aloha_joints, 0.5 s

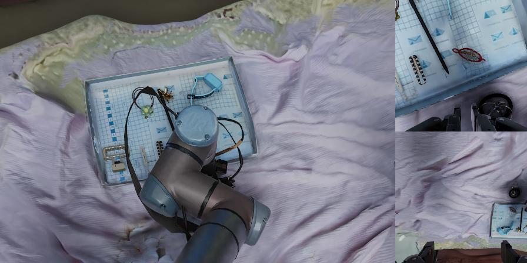R joints 45 -127 111 -94 -69 -40, 375 -333 456, 48 2 -88, 0 100 2, 88. L joints 50 -65 105 -131 -88 159, 537 12 83, 2 1 -100, -32 -95 -2, 17. Camera 126 94 1396, 36 -8 -93, -21 -98 0
[0.872, -1.133, 1.831, -2.287, -1.544, 2.783, 0.19, 0.790, -2.216, 1.940, -1.645, -1.211, -0.703, 1.00]

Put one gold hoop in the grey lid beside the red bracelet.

[0.791, -1.158, 1.866, -2.288, -1.554, 2.795, 0.19, 0.790, -2.216, 1.940, -1.645, -1.211, -0.703, 1.00]
